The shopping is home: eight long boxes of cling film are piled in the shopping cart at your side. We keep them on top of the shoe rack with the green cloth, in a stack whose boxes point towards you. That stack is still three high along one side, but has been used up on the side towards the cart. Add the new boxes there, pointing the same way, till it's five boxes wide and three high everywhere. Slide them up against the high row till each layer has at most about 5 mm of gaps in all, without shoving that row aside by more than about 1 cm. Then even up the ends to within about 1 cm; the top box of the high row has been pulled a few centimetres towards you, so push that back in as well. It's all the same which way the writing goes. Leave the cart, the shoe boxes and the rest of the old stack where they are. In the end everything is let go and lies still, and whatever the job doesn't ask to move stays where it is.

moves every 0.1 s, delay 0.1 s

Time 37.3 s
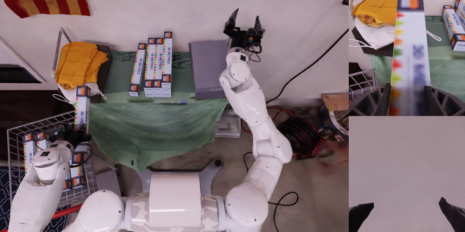C568 R574658420525484595593530480088e595701296 L410713330500563578600500500037e398670203

L527492530
L525493531499502500490
L524493533
L523494533499502500490
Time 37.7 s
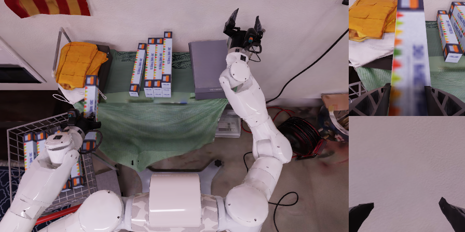C568 R574658420525484595593530480088e595701296 L419710342500564577600500500037e389671220

L522496533498502500490
L521497533497502500490
L521498533497502500490
L519498534497501500490
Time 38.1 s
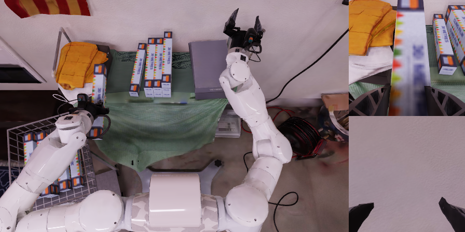C568 R574658420525484595593530480088e595701296 L425709353501566575600500499037e384673238

L517499535497501500490
L517499535497501500490
L515499535496501500490
L514499536496501500490
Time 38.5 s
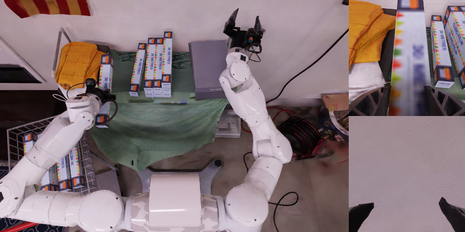C568 R574658420525484595593530480088e595701296 L430709366500570571600500499037e385674257

L513499536496501500490
L512501536495501500490
L510501537495501500490
L510501537495500500490
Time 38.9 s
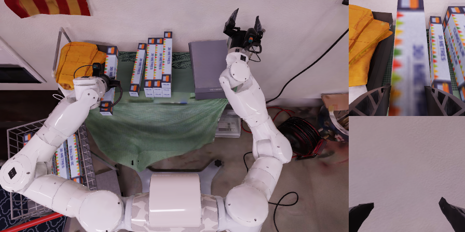C568 R574658420525484595593530480088e595701296 L433709380501575566600500499037e390675274

L510503536495500499490
L510504536495501500490
L511504536495501500490
L512510534496501499490e526489530
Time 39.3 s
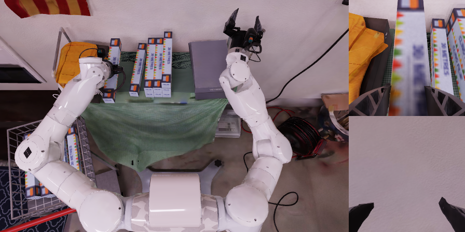C568 R574658420525484595593530480088e595701296 L435711396500580560600501499037e400674290

L512516533496501499490e526489527
L507517531496500500490
L509521526
L510529521
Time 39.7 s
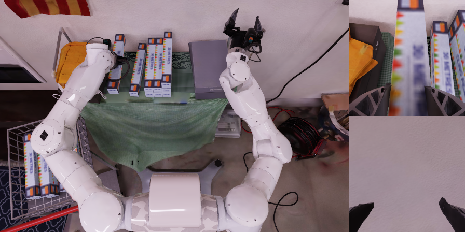C568 R574658420525484595593530480088e595701296 L437717409500582557600501499037e410672300

L508536517e518502513
L507536516e518500513
L505531516
L506528515
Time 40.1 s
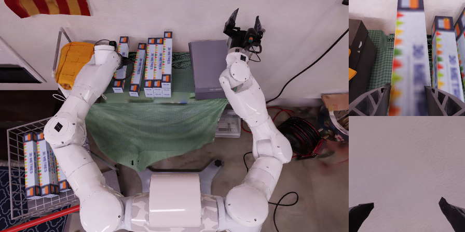C568 R574658420525484595593530480088e595701296 L439730416500583556600500499037e417674305

L506523508
L505520503
L504519501
L504520499e505500502
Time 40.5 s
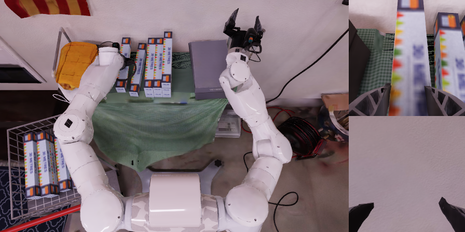C568 R574658420525484595593530480088e595701296 L440738419500583556600501499037e421676307

L504517499e504498502
L502510501
L503507502
L503508500
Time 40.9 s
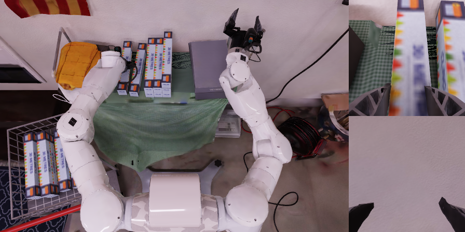C568 R574658420525484595593530480088e595701296 L440743419500583556600501499037e422676308

L503510499
L503510500
L504510500
L504507499
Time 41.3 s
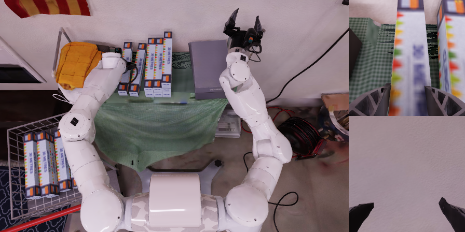C568 R574658420525484595593530480088e595701296 L440746419500583556600501499037e423677308

L503504499
L502502499
L502502499
L502502499
L502502499
L502502499
L501501499
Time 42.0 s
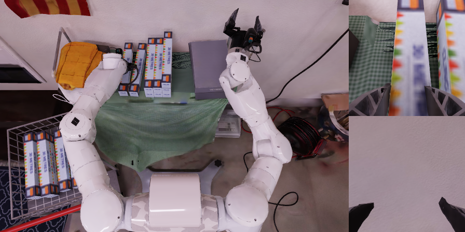C568 R574658420525484595593530480088e595701296 L441747419500583556600500499037e423678308

L501501500
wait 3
L501500500500500500521
L501500500500500500521
L500500500500500500518
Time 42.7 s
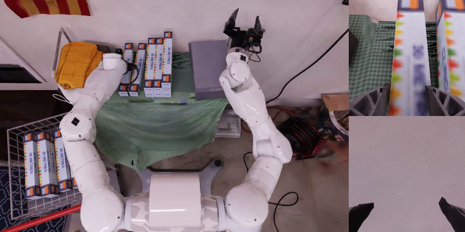C568 R574658420525484595593530480088e595701296 L441747419501583556600500499047e423678308

hold
hold
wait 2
L500497501500496493500
L500493501501492487500
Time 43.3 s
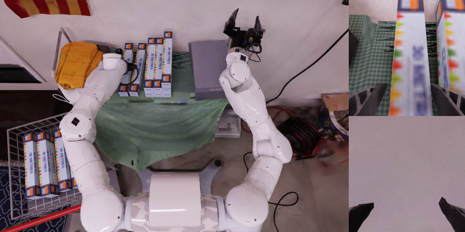C568 R574658420525484595593530480088e595701296 L442746419503583556600496500057e423678308

L496494503501489484500
L494498503499488484500
L497501503499488484500
L502501504499488484500
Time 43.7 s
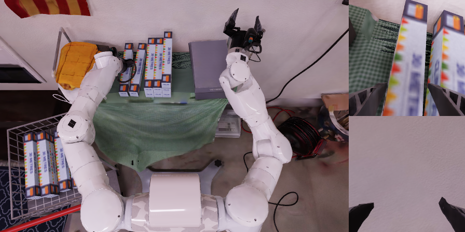C568 R574658420525484595593530480088e595701296 L443744421515580558595472515057e421680307

L503503501499493491500
L502503500
L518502498
L532501498
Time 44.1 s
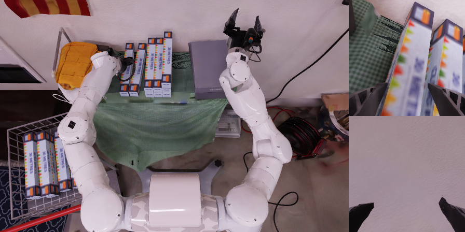C568 R574658420525484595593530480088e595701296 L444744421517579559591465522057e422681307

L542502497
L526502498
L512502498
L495489499500503505500
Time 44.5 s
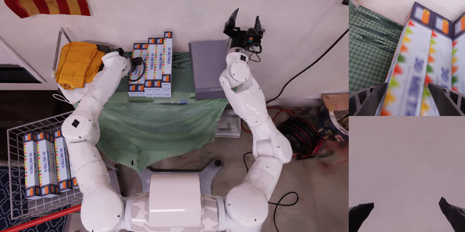C568 R574658420525484595593530480088e595701296 L454744421517579559591465521058e423681308

L487477499500507510500
L489462487501509514500
L494456473501509516500
L499471479501506510500
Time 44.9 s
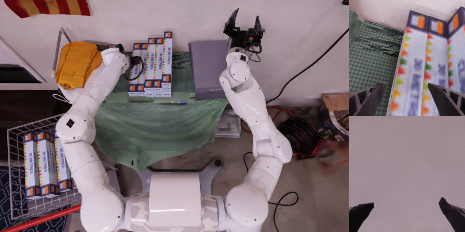C568 R574658420525484595593530480088e595701296 L452733415510582556598482510058e420676307

L497488494501502503500
L495500499
L496500500
L497500500
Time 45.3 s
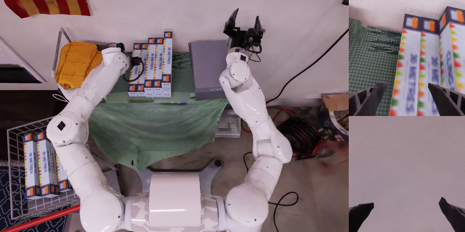C568 R574658420525484595593530480088e595701296 L452730414509582557598484508058e416674305

L497499500
L498499500
L498500500
L498499500
L498499500
L498499500
L498499500
L498499500
L498500500
L498500500
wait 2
L494496486502500501500
L490492472503501502500
L487491468503501502500
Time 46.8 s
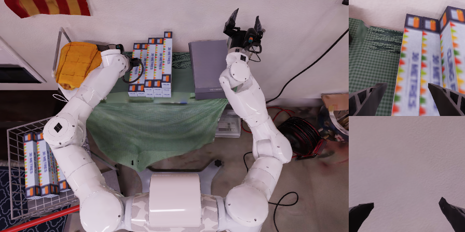C568 R574658420525484595593530480088e595701296 L450729408508581559599485507058e412673301

L486490469504501503500
L487490468505501503500
L488490467504501502500
L487491466504501502500
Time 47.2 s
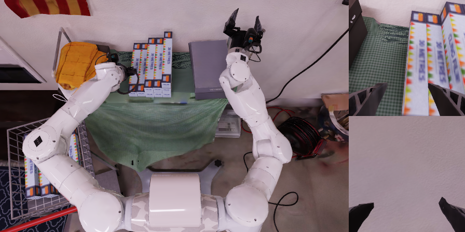C568 R574658420525484595593530480088e595701296 L446725396506577563599489504058e400673290

L486490466504501503500
L486490467504501503500
L487489467505501503500
L487490466505501503500
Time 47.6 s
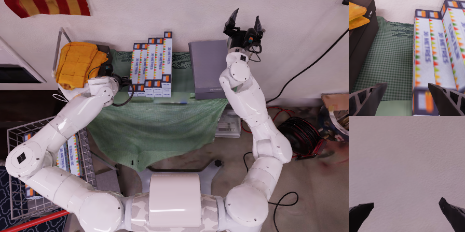C568 R574658420525484595593530480088e595701296 L441721383504574567600493502058e392672277

L487490467504501502500
L485492467504500502500
L483492467504500503500
L483494467503500502500
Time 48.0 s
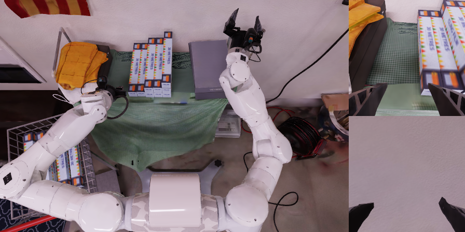C568 R574658420525484595593530480088e595701296 L437718371503570571600495500058e387673264

L480496469502499502500
L479499470502499501500
L479500470502499501500
L476504471
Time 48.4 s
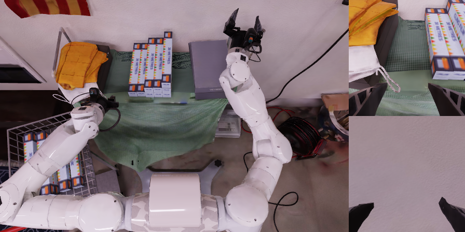C568 R574658420525484595593530480088e595701296 L428717357500568573600499501058e384675246

L475508473500498500500
L474510474499497500500
L474513475498497500500
L472514477498497499500
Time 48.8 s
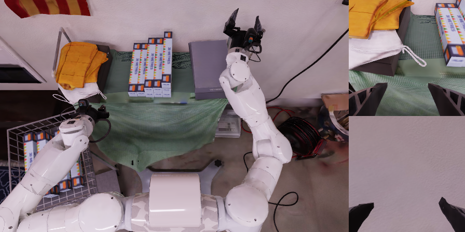C568 R574658420525484595593530480088e595701296 L419719349498568574600500503058e385676232

L472515479498497499500
L471516479498496499500
L470516479497496499500
L471516479497497500500
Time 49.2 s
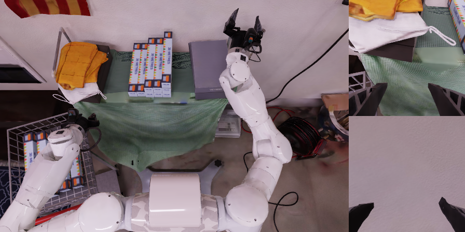C568 R574658420525484595593530480088e595701296 L407725340495570571600499508058e389676219

L471515480498497500500
L471517479497496499500
L471516479497496499500
L471516479498496499500
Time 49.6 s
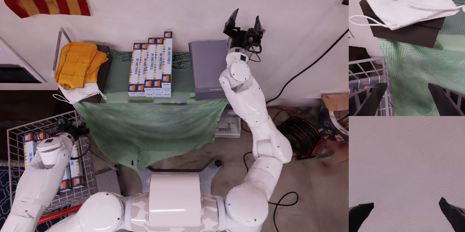C568 R574658420525484595593530480088e595701296 L397730333492571570599500511058e392676211

L471516479498496499500
L471515479497496499500
L471515480497497500500
L471515480498497500500
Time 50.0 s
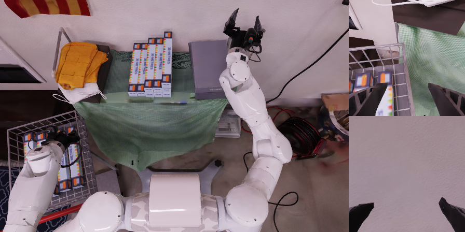C568 R574658420525484595593530480088e595701296 L384736325489574567599500516058e396674205

L472516480498497499500
L472516479497496499500
L471515479497496499500
L472514480498497500500
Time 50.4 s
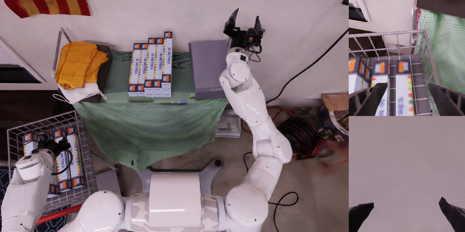C568 R574658420525484595593530480088e595701296 L372742317487575564598499521058e398673202

L472515480498497500500
L473516479497497499500
L472515480497497499500
L472516480498497500500
